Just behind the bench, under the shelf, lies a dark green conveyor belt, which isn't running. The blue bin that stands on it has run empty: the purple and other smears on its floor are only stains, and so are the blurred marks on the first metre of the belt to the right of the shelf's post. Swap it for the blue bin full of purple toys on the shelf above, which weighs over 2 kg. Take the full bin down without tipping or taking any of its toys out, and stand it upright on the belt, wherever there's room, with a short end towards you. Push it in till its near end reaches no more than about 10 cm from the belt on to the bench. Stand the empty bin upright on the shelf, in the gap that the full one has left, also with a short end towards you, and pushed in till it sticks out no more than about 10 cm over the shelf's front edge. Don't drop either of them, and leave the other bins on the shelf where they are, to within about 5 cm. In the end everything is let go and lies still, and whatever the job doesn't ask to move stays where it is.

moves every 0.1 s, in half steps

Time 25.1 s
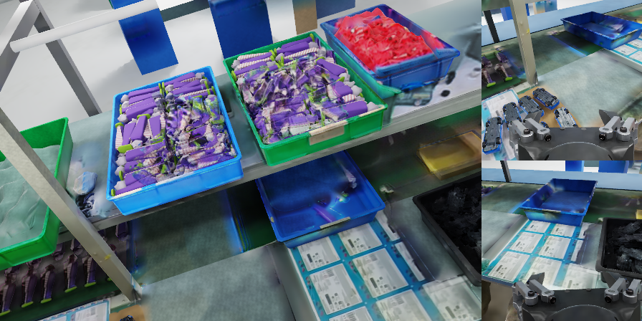C541 R596710341460560569587500550090e616682200 L348710307531558575593498463090e389685186

R481496510 L503496513500498500500
R464492523502502500500 L509494525502496500500
R430486540502502500492e524482522 L521488546502494500492
R409484551502504502492e535476534 L526484559502490498492e489480502
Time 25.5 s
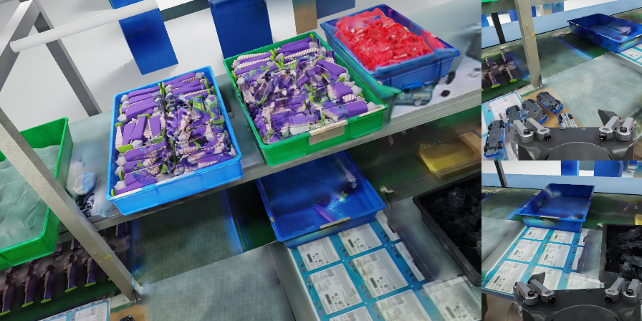C541 R588707348462559572589500546086e619681204 L349708313527557578595498468086e388686187

R385486556502502500488 L533478573504490501488e484476507
R377482563504502501492 L533486573502490500492
R369478565504502501488e569462605 L538482578502490500489
R371482564502502500492e571452631 L538480580502488500492e474486525
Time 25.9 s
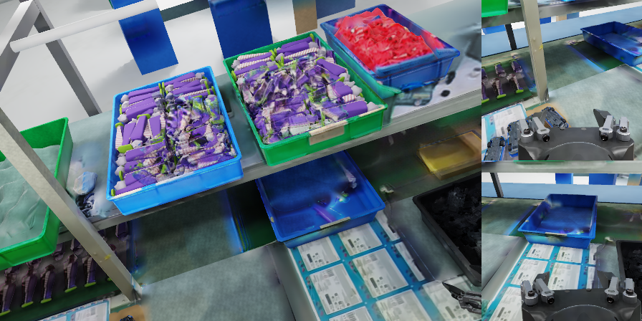C541 R564703362465556575591500542072e631676223 L355704329519555581598499478073e384684191

R370484559502502500489 L539476582504488501489e472476526
R374482562502502500492 L536484578502490500492
R373480564502502500488 L538482578502490500489
R379480567504504499492 L536478580504488501492
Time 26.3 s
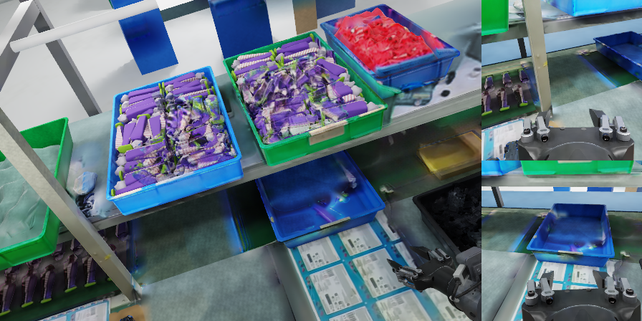C541 R539698376468554578593501538060e639663260 L361700345510553584599499488060e378681199

R382482568504504499489 L538480580504490501489e463468547
R382484568502504500492 L538484578502490500492
R384482571502504500488 L536484578502488500488
R384476572504506501492 L536480578504488501492
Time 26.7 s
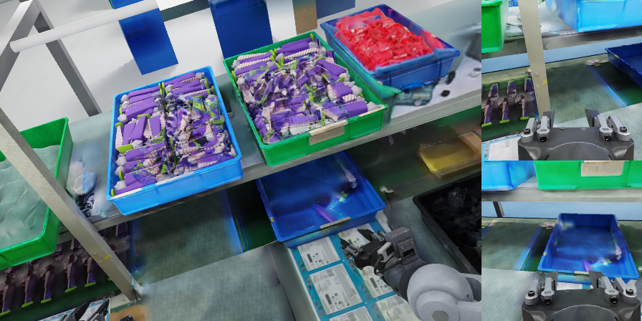C541 R515694391470552580594501534047e627646299 L367696361502551586600499498047e370674210

R383476574504506501489e392464646 L538480580504488501489e464444570
R383476574504506501492e384478626 L536480580502488500492e467436577
R387466575504508501489 L534474577500490500489
R387458573502508500492 L528464576502488500493
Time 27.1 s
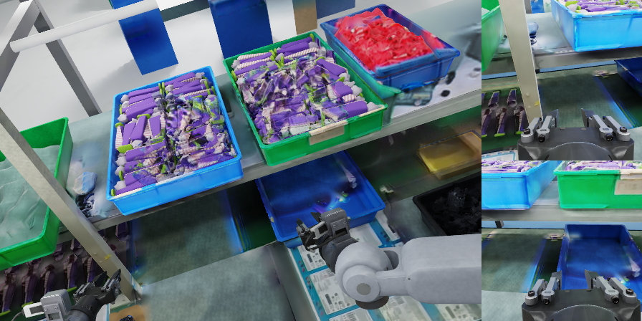C541 R491689405474551582595500530035e603639324 L374690377493549587600499508035e364664227

R397434569500508502492 L520440574500488502492
R406416565498508502495 L519422570496490501495
R422388556496508499500 L511392562496488499495
R434376549494508499500 L506380555494488499500
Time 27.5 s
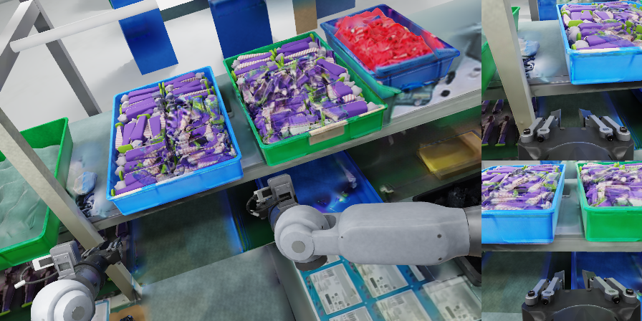C541 R472673416479555581597500526029e582630333 L378674390486553584599499517028e363651246

R448366542496508501500 L500372547494492501500
R459374536494508501500 L495374540494492501500
R467400546496506499500 L482400545496492501500
R473422557498506502500 L478424554498494502500
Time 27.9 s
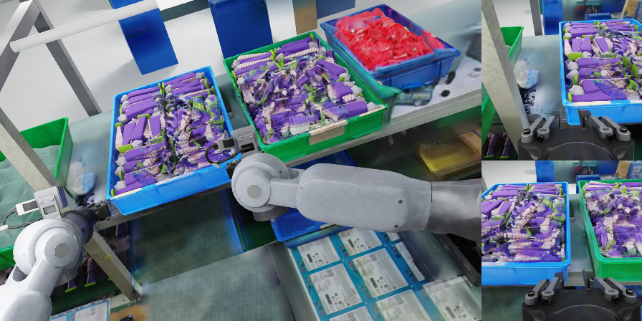C541 R463651424482558579598499522028e567621333 L379652400484557581598499520027e368631258

R484460554 L475466548496494499500
R490476547 L481482541e531444527
R496492526 L487496522e518466512
R500500508 L489498506
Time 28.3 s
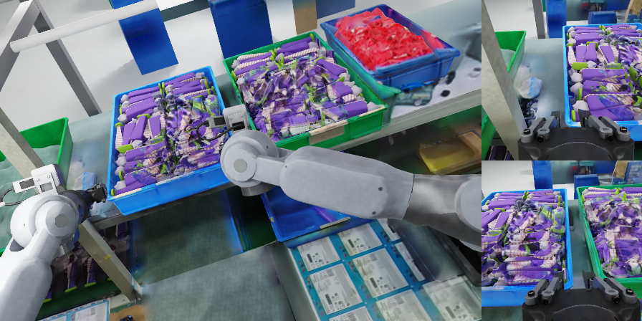C541 R461647431483558579598501520028e561620334 L376649406482558580597499522027e373621263

L496500501
hold
hold
R495510521 L495508521
R489518543 L491516541
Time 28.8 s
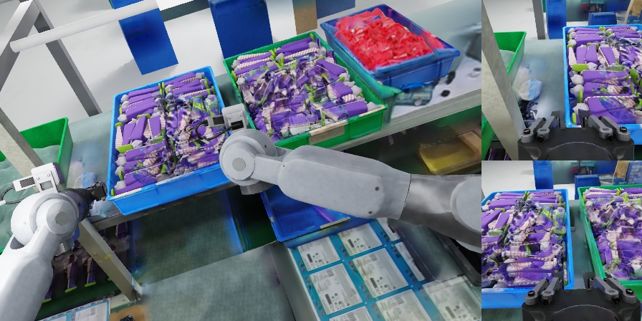C541 R460648434483558579598501521028e559621335 L376650409482557580598499522027e374620265

R485530568498500500493 L481528566500500502495
R481534584498500500493 L476534583500500502495e541468566
R490538574500502500494 L477540569498498500495e540470558
R496536556 L475538548
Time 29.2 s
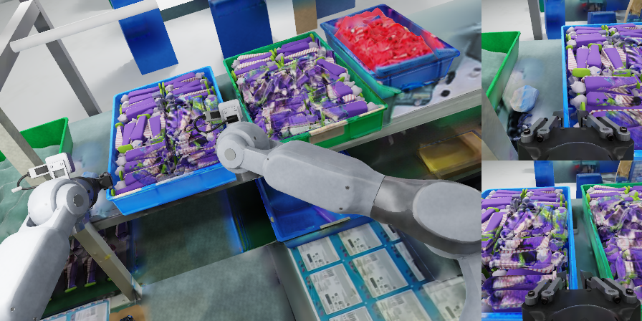C541 R456655447482559579598500522022e550626337 L373656423483558580598499522022e380616276

R497536532 L483540529
R500538518e489508502 L492542517
R500536510e496504501 L496540509e508494508
R500532508 L496536507e510490508
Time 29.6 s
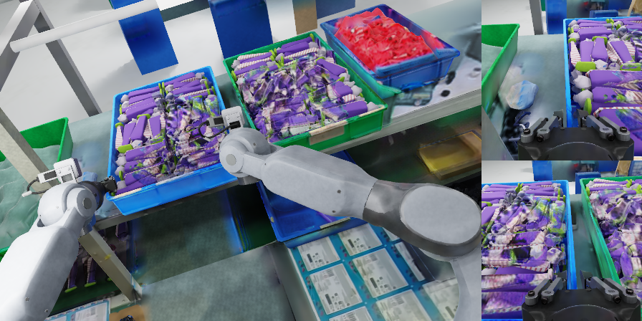C541 R456662452483559579598500521021e548628338 L371664427482558580597499522021e382617280

R497518503500500500479 L496520501500500502479
R498508500500500500479 L500508500500500500479
R498500500500500500488 L502502500500500500489
R500498500500500500492 L500502500500500500492
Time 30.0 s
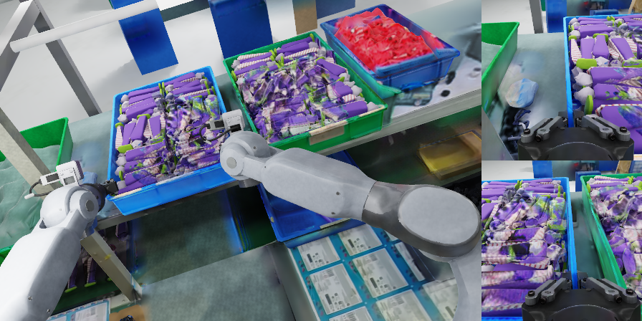C541 R456664452483559579598500521008e548629338 L371665427482557580597499522008e382616280

R500498500500500500492 L500502500500500500492
R500498500500500500492 L500502500500500500492
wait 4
R500490500498500500492 L500492498498500500492
R500480500496500499492 L500482498494500499492
R503476488 L503478488494500499492
R505470479498502500492 L503472478
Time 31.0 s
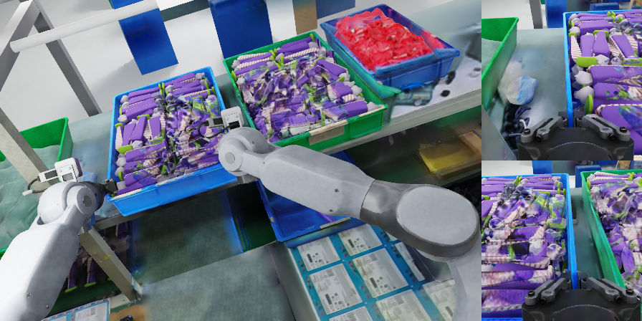C541 R456664450484562577598500521009e548628338 L371665425483561578597499522008e383615279

R508472457 L510474457e499470457
R513476439 L513478439e495468441
R515480423 L517482424
R517480414 L519482416
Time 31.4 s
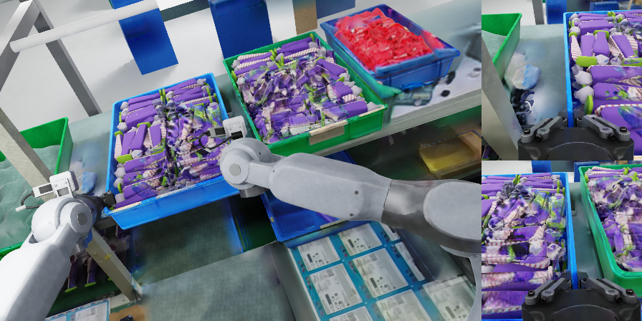C541 R459663437484563576598500521009e556625336 L374664412483561577597499522008e380612267

R519480412 L521482413
R519480412 L523482413e480504416
R519482412 L521480413e484504416
R519482412e549500490 L521480413
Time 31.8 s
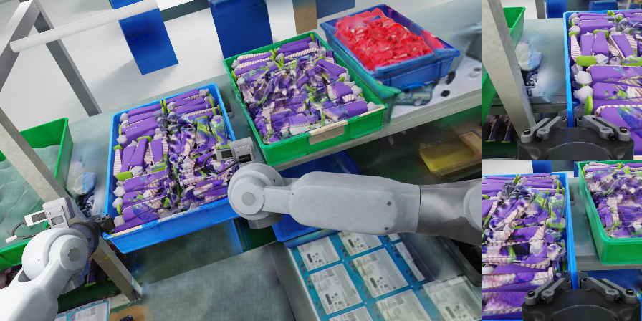C541 R463663418484563576598499521009e566622334 L378664394483561577597499523008e375614251

R517482424e541504493 L519482424
R514484436 L518482438
R510492457505500503492 L511488459e501500457
R506496475507500504492 L507494477506500501492e509488469
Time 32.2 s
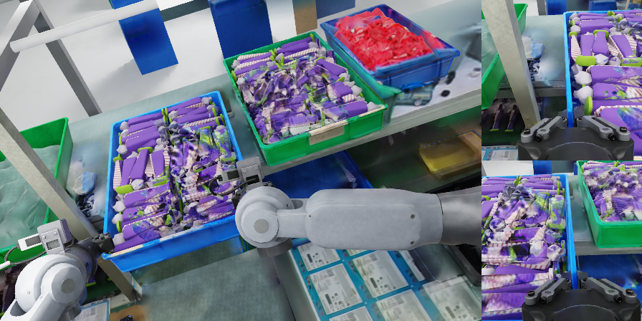C541 R466663407484562577598500521009e572622333 L381664382483561578597499523008e372619240

R503502488505500503492 L503498488505500503492
R501508494504500501492 L501506494505500503492
R501508496502500500514 L502504498504500501514
R501506496502500500513 L502502498500500500513e507490497
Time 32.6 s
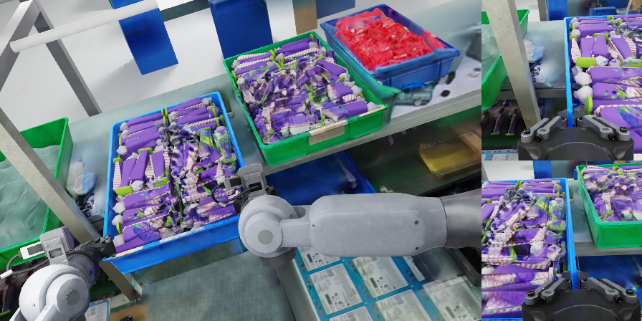C541 R466663406483559579598500521014e573623333 L381665382482558580597499523014e372619238

R500504498500500500510 L500502498498500500511e507486497
R502504498
R502504500
R502504500 L500496500
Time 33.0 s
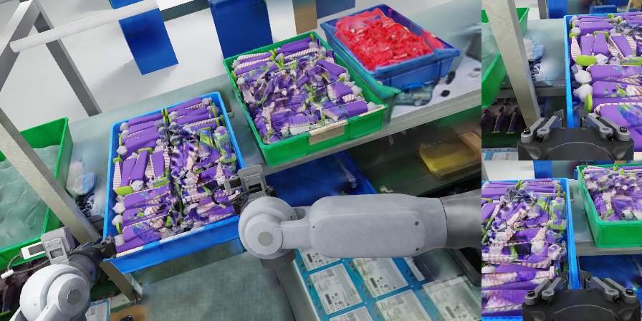C541 R466663406483559579598500521020e573623333 L381665381482558579597500523021e373617238

R502504500
R502482500 L500478500
R502462500 L500460500
R497446512 L497446514
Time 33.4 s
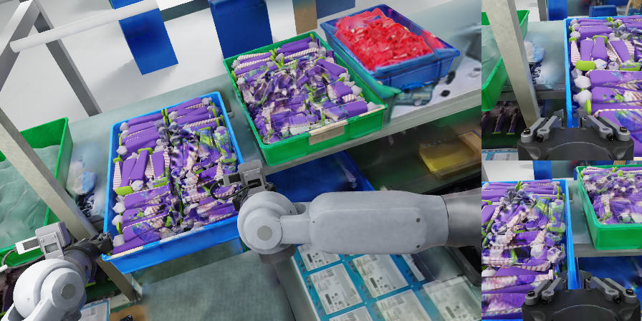C541 R466659406484560579598499521020e572621332 L381660382482559579597499523021e374615239

R493448521 L494450525e534444512
R489466543 L487472550e539438537
R482482562 L476490571
R481496586 L471504596
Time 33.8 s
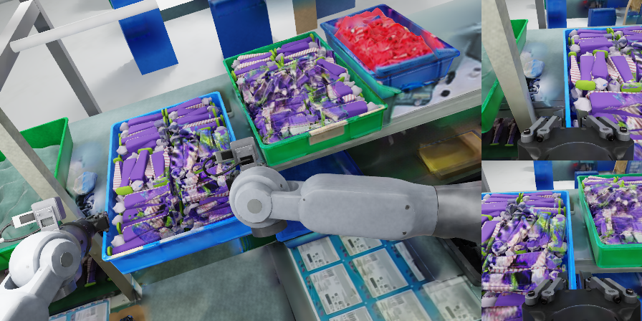C541 R463653416483559579598500521020e568621333 L379655393482558579598499522021e381606248

R479502602 L470500616
R480500610 L466500624
R481500613 L466500626
R485500597 L467500610e546498606
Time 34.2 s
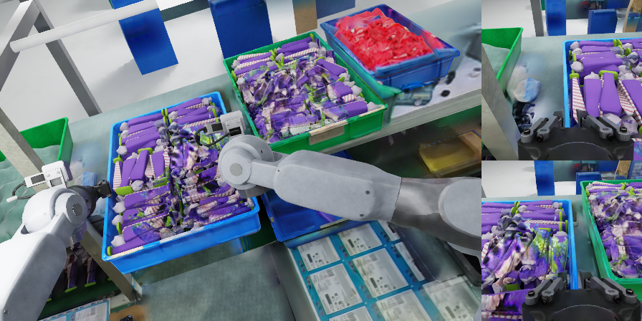C541 R458654437483559579598500522020e557624336 L374655418483558579598499522021e388603270

R490500584 L471500594
R493498560 L476500564502498500500
R497500542 L482500545
R497500522 L491500523
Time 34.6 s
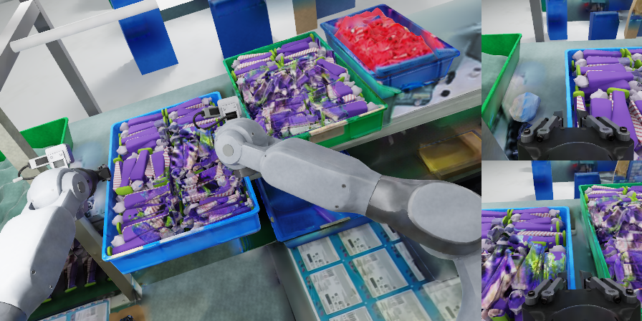C541 R457653448484559579598500521020e549626337 L370655430482558580597499523021e394604283

R499500506 L498500508e512494509
Le510492502
hold
hold
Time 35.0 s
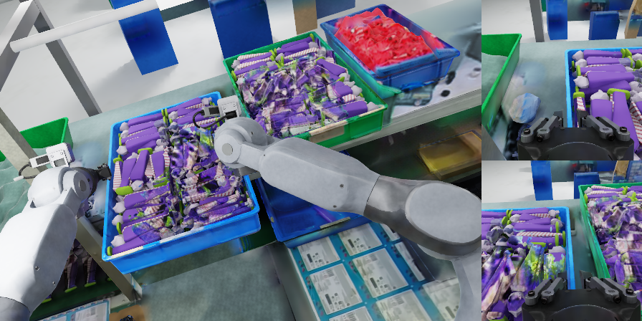C541 R457654449484559579598500520020e548626337 L370655430482558580597499523021e395604284

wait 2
R497514503502498500500 L499514504
R495528505 L501528506
R498542508 L501542506
R498540508 L499544506
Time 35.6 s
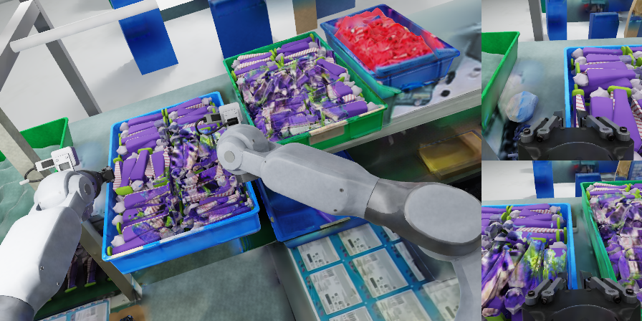C541 R456659450483558579598500521020e549628338 L370660432482557580597499523021e395605285

R498536508 L497542505
R497534505 L497540505
R499520504500500500480 L497526503498500502479
R498508500500500500480e498494498 L498512500498500502479
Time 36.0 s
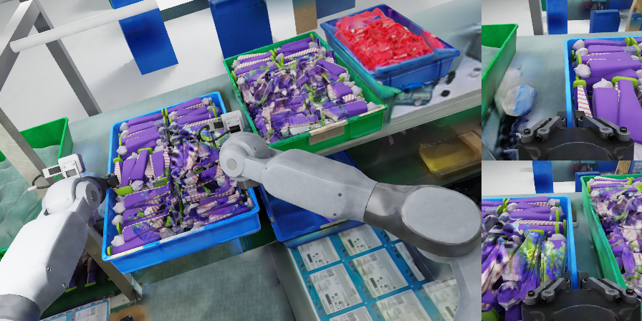C541 R456664451483559579598500521010e549630339 L370665433482558580597499523010e394607287

R498500500500500502489e497490495 L500502500500500500489
R498500500500500500492 L502502500500500500492
R498500500500500500492 L502502500500500500492
R498500500500500500492 L502502500500500500492
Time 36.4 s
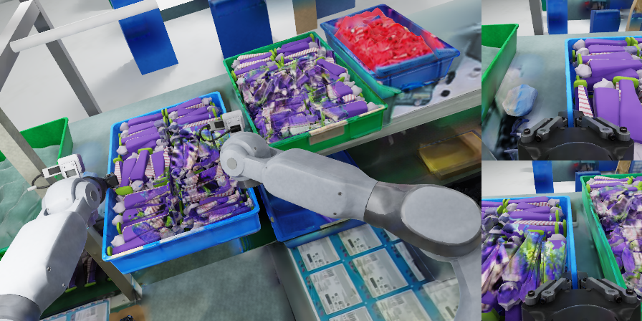C541 R456664451483559579598500521009e549629338 L370665433482558580597499523009e394607287

R498496498 L502496498
R499490496 L503492497
R499482494 L503482495
R500472492 L502472492
R500462492 L502464492
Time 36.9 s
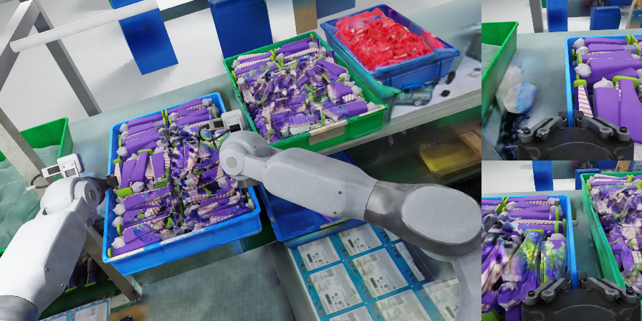C541 R456664449483560578598499521009e549628338 L370665431482559578597500523009e394606286

R500454492 L503456495e511480488
R498458498 L502458500e512482492
R500464502505502503492 L501462506506500501492
R499468504 L502468509506502501492
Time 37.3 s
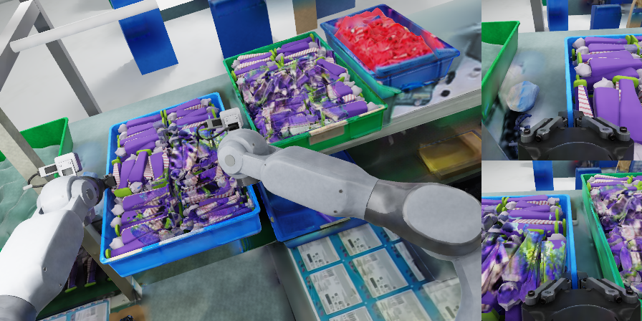C541 R456662448484561578598499522009e549627338 L370664430482560578597499523009e395604285

R499468504 L502468509506502501492
R499468504505500503491 L502468509506500501492
R499468504505500505491 L502468509506500501492
R499474504 L503472507
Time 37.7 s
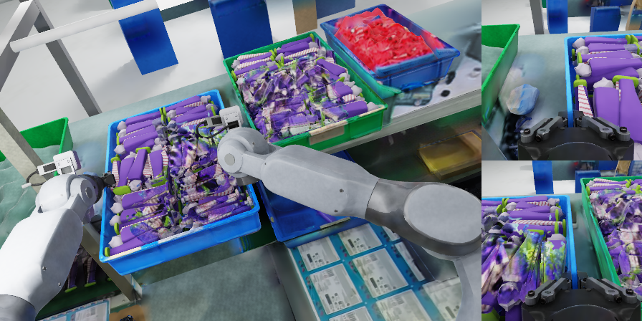C541 R456660449483559579598500521009e549627337 L370662430482559579597500523009e396604285

R500486502 L501482504
R498494500 L502490502
R500496500 L502494502
L502496502
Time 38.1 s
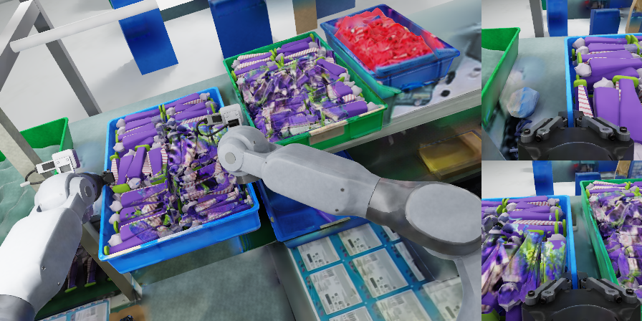C541 R456658449483559579598500521009e549626337 L370660430482558579597500523009e396603285

hold
hold
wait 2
R502500482 L504498482
R505500466 L507498467
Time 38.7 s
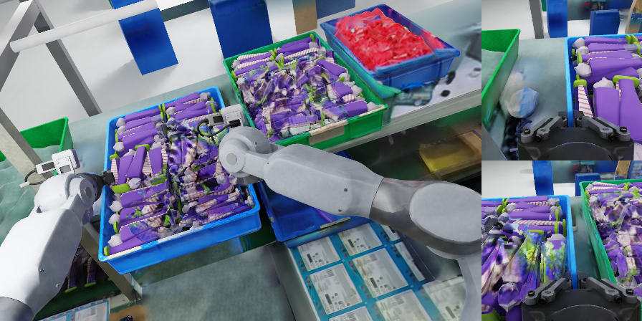C541 R457658447483558579598501521008e552626337 L371659429482558580597500523009e395603282

R510500439 L513500439
R515502421 L518504420
R520502402 L524504401
R524502391 L529502390
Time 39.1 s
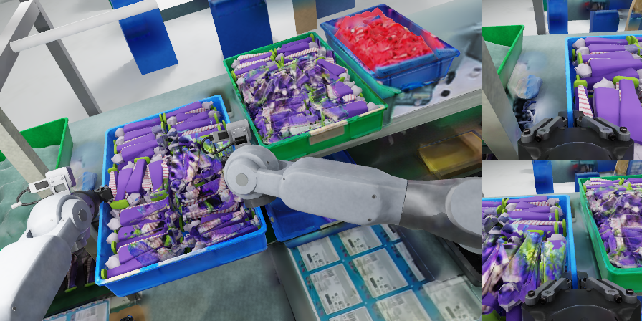C541 R461657430482558579598501521008e562623335 L374658412481558580597500523009e390600266

R526500385 L530504382
R526500385 L530504382
R526500385 L532504382
R528502385498498498492e542492485 L532506382
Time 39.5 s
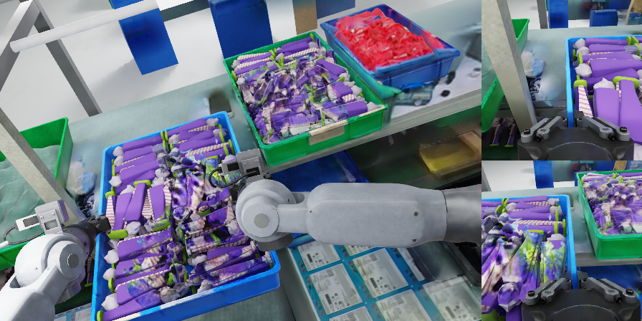C541 R466656407482559579598501521008e573619331 L380657389481557580597499523009e385601243

R528502385e538490484 L532506382
R527502387 L532506382
R527498389 L532506384498500500492
R526498393 L531506386e522518392
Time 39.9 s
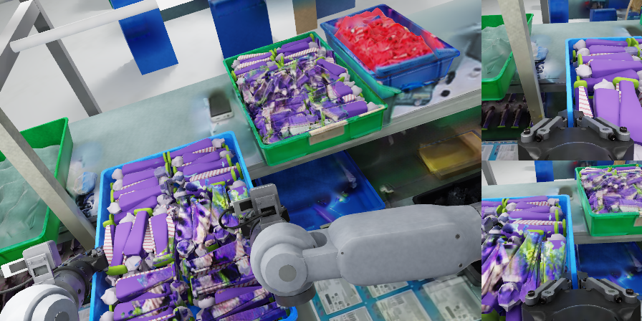C541 R471656384482559579598502521009e579615327 L385657365481557580597499524009e384606221

R522502411 L529510406e533506409
R518506426e515468470 L524512421
R517526452e513474476 L522534446
R516542473 L520550466
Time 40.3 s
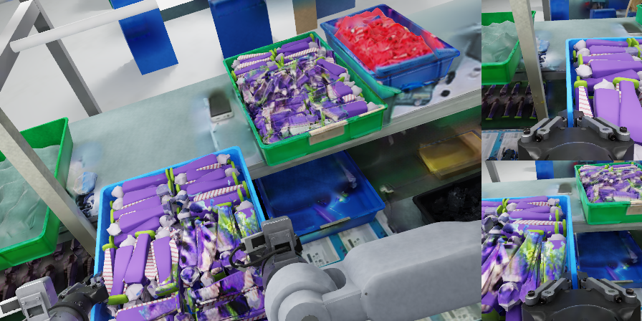C541 R475658370482559579598502521008e582611323 L388659352481557580597500524009e388608207

R516572491 L522580484e503492503
R518592502 L521598497e493492523
R518616504 L523622499492502498492
R519626506495498495492e494522517 L525636499492502498492
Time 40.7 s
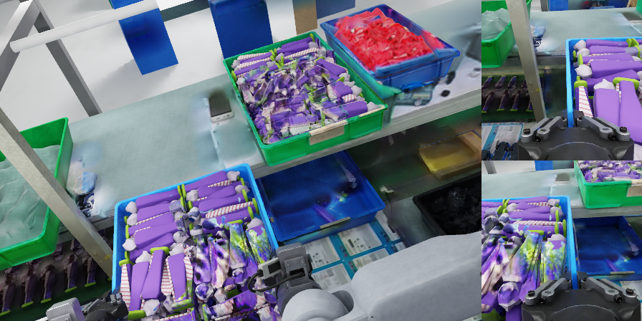C541 R477675370481558579598502521008e582616326 L391676352480556580597500524009e386609211

R512630513495498495492e481520520 L515638505494500499492
R504628517 L508638510
R489624524 L492632519495502497492
R479624530 L482630525493502496492
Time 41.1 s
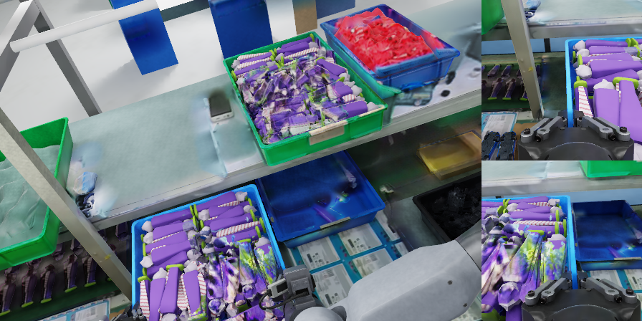C541 R476698375482559579598502522008e576622331 L390700357481557580597500523009e375618225

R466614544e430540538 L469618536
R462608551e429544535 L464610543
R461596565 L463600557
R462594571 L463594566
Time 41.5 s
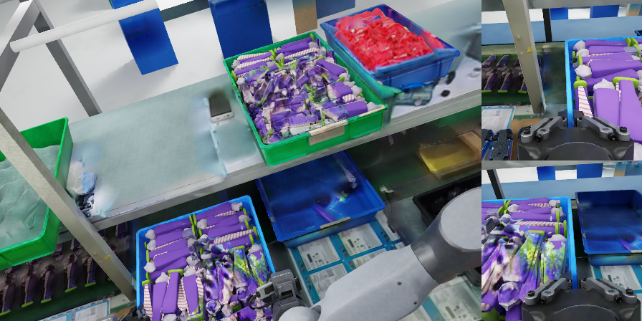C541 R468718386482560578598501522008e564631338 L382720368481558579597500523009e366635238

R465584582 L466574562498498500492e480564563
R482550551e490562518 L482546543e502474572
R491546559e496568518 L492546566e513448609
R486558581 L487560585
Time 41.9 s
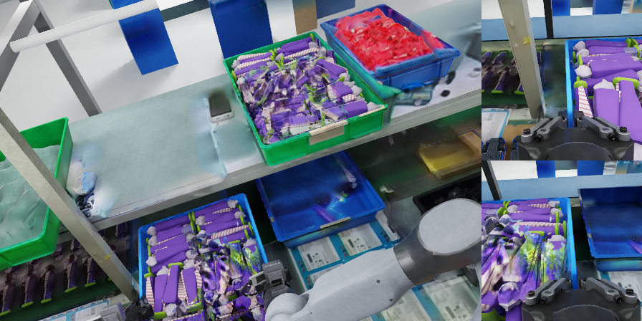C541 R463729399482559578598501522008e560643342 L377731381481558579597499524009e365639254

R476564599 L476560597
R477556605 L477554602
R479554606e475576509 L477554602
R479556604e474582507 L478556600496502499492
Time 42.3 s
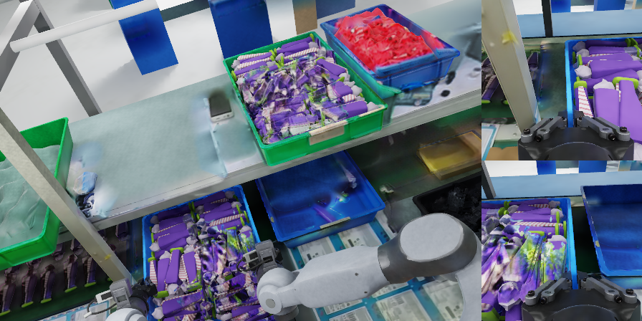C541 R457739421482560578597500523008e554655344 L372741402481559579597500524009e373638279

R479558602496502499492 L477554602
R479550596 L477550595
R482546590496502499492 L479546587496500501492
R485546568e452556494 L482546564e529552554
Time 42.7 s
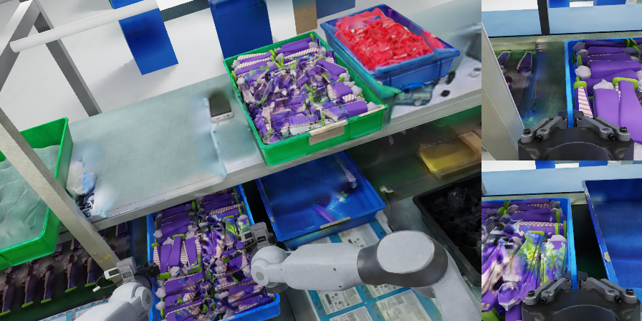C541 R453748440482561577597501522008e546666344 L368750421481560578597500523008e381645297

R489546549e461554491 L486546544e522552538
R492542525 L493544521
R497538512 L496540507
R499522504 L498524500
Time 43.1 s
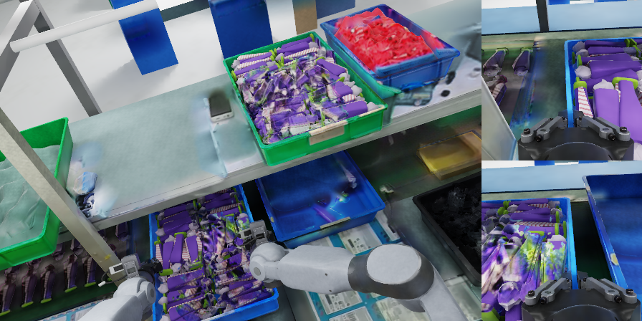C541 R452754445482561577598501522008e541674343 L366756427481560578597500523009e384652302

R500512498 L499514496
R499508496 L499510494
R501508496 L499510494
R501508496 L499510494
R501508496 L499508494
R501506496 L499508494
R499506496 L499508494
R498506498 L501508494
R500506498 L501506494
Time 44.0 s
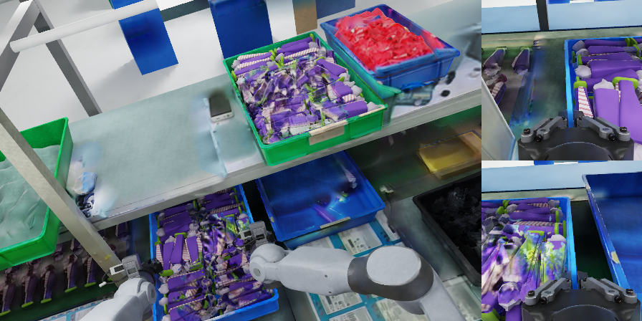C541 R452755445482561577598501522009e541675342 L366757427481560577597500524009e384653302

L501504496
hold
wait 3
R500500500500500500514 L500502500500500500514
R500500500500500500513 L500500500500500500513
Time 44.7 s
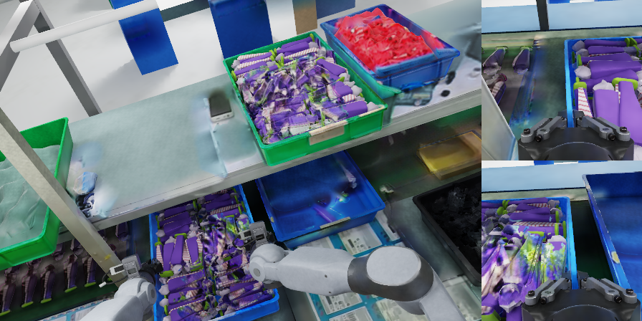C541 R451754445482561577598501522014e541675342 L366756427481560578597500524014e384653302

R500502498498500500510 L500502498500500500511
R505514495 L498514491
R505512497 L498516491
R503508497 L499510494
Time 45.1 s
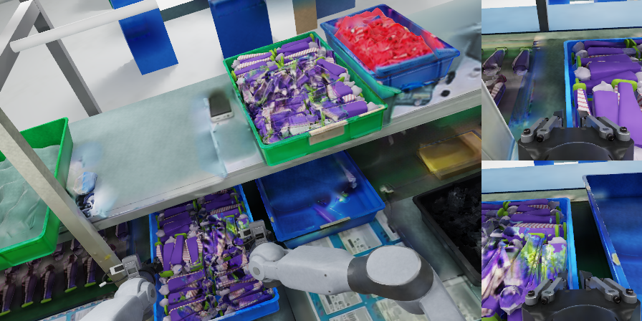C541 R451755445482562577598501522020e541674342 L366756427481560578597500524021e384653302

R503506497 L499504496
R502482492 L500480492
R503458488 L501456488
R505434479 L507436479
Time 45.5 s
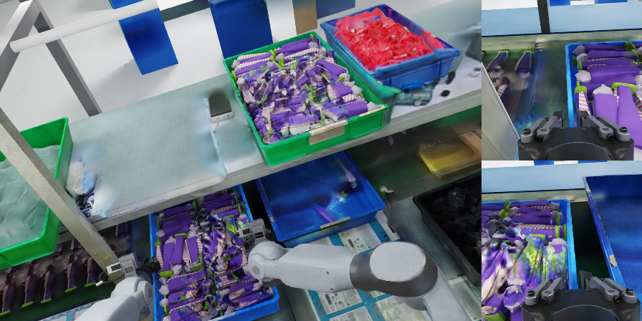C541 R452750443483562576598500522020e544671343 L366751425481560577597500524021e382649299

R505430466502498500500 L516434467
R504454435502494500500 L527458434500498498500
R505478411502492502500 L536482410
R508494383502488502500 L549504380500498498500
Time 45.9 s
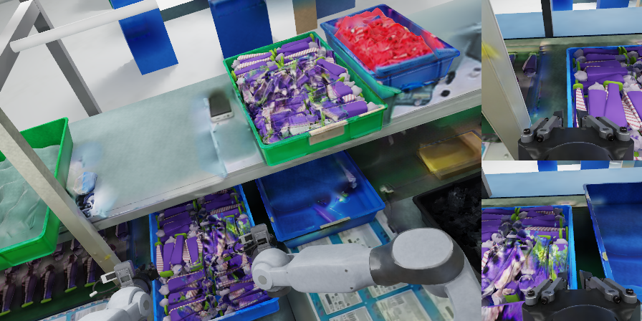C541 R454742430480561577597501525020e554665344 L370743410479559578597501526021e375642286

R510498371502486500500 L554502369502496498500e452500403
R510500363500486500500e559498495 L561504364500496498500e453512399
R510500363500486500500e550502495 L562502366501496496500
R510500363500488502496 L562500366501498496495
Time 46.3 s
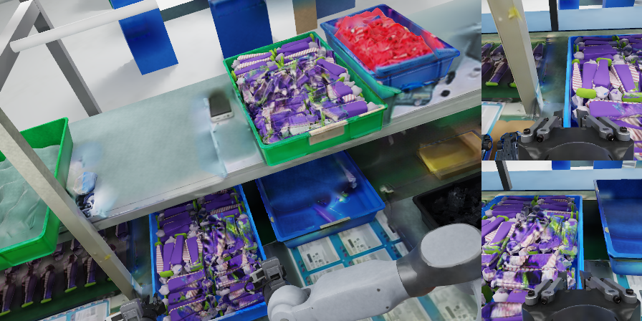C541 R457742403474559576595501532019e565664343 L379743383475558577595501530020e366644266

R512500363500486502500 L559502364500496498495
R512500372502486500495 L557502371502496498495
R514500380502490500500 L557500380503498497500
R507518403500492500500 L546520406e492548425
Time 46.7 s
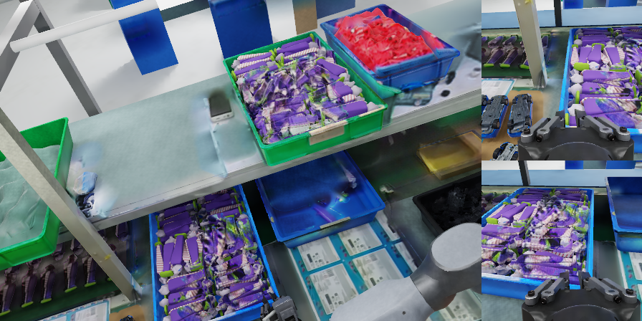C541 R460742379467558575592501540015e568664343 L388744358473557578595501533015e362651248

R503536429500492500500 L538538433499498496500
R499566459 L523564462
R495586476 L518586482
R494572507e469526501 L505574505
